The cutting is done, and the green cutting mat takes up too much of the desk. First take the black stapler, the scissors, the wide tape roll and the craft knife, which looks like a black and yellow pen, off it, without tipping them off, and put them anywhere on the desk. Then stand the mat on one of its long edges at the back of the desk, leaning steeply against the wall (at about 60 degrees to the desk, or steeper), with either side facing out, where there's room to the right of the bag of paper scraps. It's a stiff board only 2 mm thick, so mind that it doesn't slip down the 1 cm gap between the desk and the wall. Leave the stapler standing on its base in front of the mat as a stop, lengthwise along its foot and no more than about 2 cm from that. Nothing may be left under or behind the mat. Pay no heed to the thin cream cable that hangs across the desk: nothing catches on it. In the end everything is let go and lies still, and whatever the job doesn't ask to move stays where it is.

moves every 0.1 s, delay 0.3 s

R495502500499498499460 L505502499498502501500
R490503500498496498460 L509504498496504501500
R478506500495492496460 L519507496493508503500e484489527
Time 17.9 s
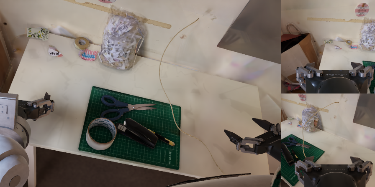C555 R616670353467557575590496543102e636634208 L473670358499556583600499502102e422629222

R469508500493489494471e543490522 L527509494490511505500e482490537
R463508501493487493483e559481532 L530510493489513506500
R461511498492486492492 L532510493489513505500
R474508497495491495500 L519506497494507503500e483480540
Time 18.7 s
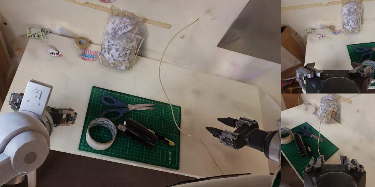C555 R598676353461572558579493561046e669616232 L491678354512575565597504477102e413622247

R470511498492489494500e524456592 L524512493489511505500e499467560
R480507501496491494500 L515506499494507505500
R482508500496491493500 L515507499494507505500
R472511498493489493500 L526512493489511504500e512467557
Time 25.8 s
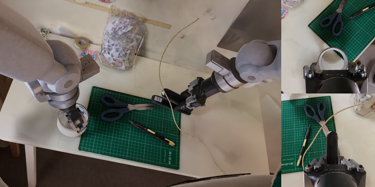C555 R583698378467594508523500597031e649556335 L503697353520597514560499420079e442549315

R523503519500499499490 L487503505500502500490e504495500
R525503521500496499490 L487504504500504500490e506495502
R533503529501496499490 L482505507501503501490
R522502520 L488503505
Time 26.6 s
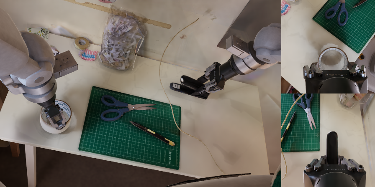C555 R600699395465594505514500599031e649561337 L493700356520597512554499416079e441548314

R508508510 L498508503
R505511506 L499507502
R503512503 L499506501
R502509503 L499505502
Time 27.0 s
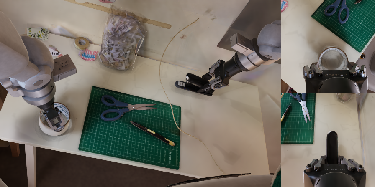C555 R606702400466594505512499599031e649565339 L492703356520597512553499415079e442550316

R501507503 L499504502
R501507504500499500490 L499504502
R500505503 L500503502
R500505503 L499503502
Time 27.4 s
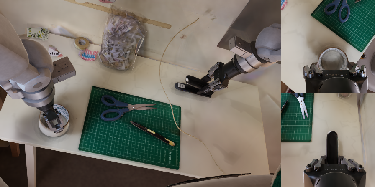C555 R607705400466594505512500599031e648567340 L492705356520597512553499415079e442552317

R500506502 L500503502e497505500
R500505501 L500503502
R500503502501500500523 L500501502501500500523
R499501503501500500523 L499500503501500500523
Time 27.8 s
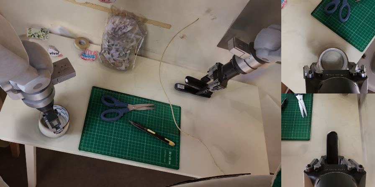C555 R607707401466594504511500599031e647569341 L492706356520597512553499415079e442553317

R499501501500500500521 L500500501501500500519
R500501500500500500507 L500500501500500500506
hold
hold
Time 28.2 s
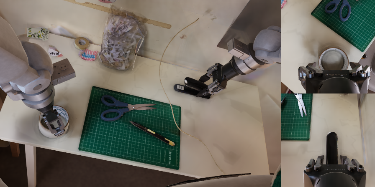C555 R607708401466594505511499599052e647569341 L492707356520597512553500415100e441553317

hold
hold
hold
hold
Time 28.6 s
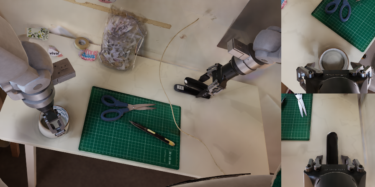C555 R607708401466594505511499599053e647568341 L492707356520597512553500415101e441553317

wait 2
R500492500500501500500 L500494500500502499500
R500484500500502500500 L500488500
R498467499500504500500 L505479503501504499500
R497456495499506499500 L511475502501507498500
R488464485500507500479 L522481507501508498460
R480478475500506500479e517482479 L530490511501508498460
R482491472498504501484 L525496510500506499467e509505509
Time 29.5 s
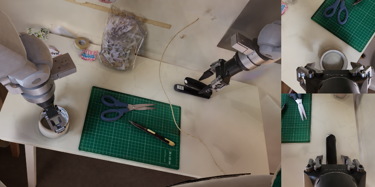C555 R607697401468594506517499599053e650563337 L494699357523597512547499412101e442550316

R478495475499503501495 L521499510500505499486e507507508
R477499474500505500500 L524499510501505498500
R473501467499504501500 L527498511501505498500
R481501475 L518499507500503499500
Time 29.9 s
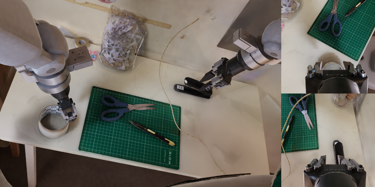C555 R601692393469595510525498597033e655557331 L504697361525596510539499408060e446549318

R481500476499502501500 L518499508500504499500
R478500474500505500500 L522500509500505499500
R473501467499504500500 L528499512501505499500
R480501475 L518499508501503499500
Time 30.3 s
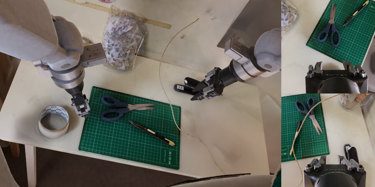C555 R594693384470595511530499595032e657556329 L512697365528596508533499406059e450551322

R481500477499502501500 L518499507501504499500e504509505
R479501474499505500500 L522499509500505499500e505512507
R474503465499504500500 L528498511500505498500
R481502474499502501500e493495506 L518499509501503499500
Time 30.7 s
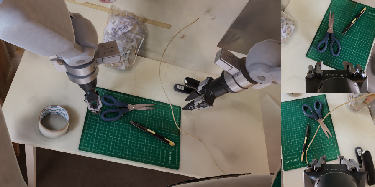C555 R586693375471595513535498594032e658556328 L521696368529595508527500404059e455553325

R483502476498502501500e490493507 L516499507501503499500
R487501480499503499500 L516500507500504499500
R485501477 L518499507500504499500e504511505
R486501480499501500500 L513499507e500511503
